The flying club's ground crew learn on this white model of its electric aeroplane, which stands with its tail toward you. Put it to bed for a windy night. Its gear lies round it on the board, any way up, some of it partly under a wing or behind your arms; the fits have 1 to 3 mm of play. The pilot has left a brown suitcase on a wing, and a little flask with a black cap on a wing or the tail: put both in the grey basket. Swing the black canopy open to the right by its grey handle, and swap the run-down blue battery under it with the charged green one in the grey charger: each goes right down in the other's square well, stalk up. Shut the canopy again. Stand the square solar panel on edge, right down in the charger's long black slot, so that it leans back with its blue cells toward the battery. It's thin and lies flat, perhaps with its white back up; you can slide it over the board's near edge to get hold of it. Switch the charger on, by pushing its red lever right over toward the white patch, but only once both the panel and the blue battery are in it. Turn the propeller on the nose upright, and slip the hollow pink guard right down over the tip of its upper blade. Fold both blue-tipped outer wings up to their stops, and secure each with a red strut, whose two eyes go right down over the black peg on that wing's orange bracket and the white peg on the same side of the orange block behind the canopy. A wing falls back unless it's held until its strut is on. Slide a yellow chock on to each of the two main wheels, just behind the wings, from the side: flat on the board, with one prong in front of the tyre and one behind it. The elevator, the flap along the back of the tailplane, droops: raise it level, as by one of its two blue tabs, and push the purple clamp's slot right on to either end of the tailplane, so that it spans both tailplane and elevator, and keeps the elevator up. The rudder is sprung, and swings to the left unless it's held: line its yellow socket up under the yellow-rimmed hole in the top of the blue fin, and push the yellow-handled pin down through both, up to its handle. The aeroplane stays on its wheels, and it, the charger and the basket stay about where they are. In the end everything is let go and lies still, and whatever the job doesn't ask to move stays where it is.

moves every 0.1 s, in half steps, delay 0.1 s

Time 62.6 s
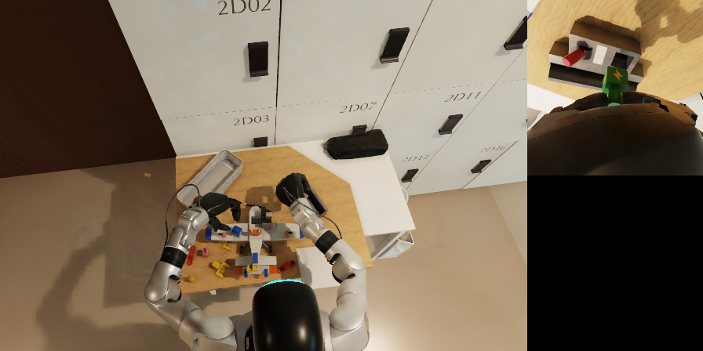C562 R522749368532587538423500564013e553720302 L473741339542586472556499583024e437711285

R494446410502470504491
R490466412501468506491
R493482419501472506491
R499490428502474504492
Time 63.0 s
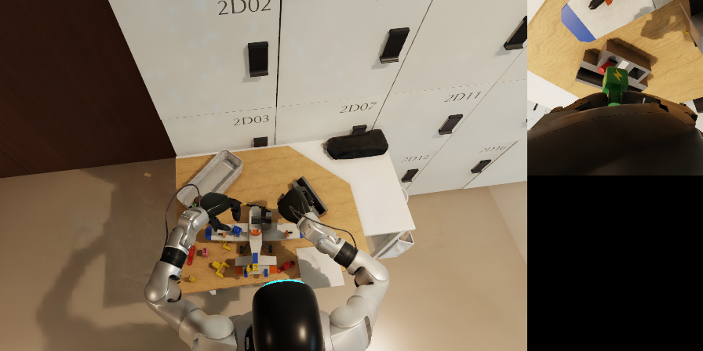C562 R522743352524588541413501549013e566719296 L473741339542586472556499583024e437711285

R500496438504478505492
R501500451504482505492
R501498465505488503492
R502504482506494502492
